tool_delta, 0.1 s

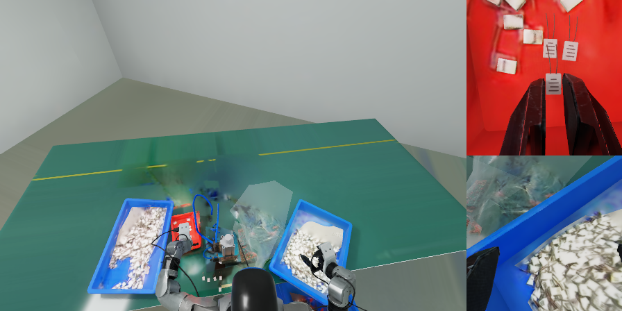R 345 897 273, -36 59 72, 92 9 38, 82. L -210 1065 372, -10 90 43, 98 1 20, 9. Camera 1094, 2 74 67, 100 -2 0

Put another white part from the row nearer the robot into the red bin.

R500500500 L510501496499503498491
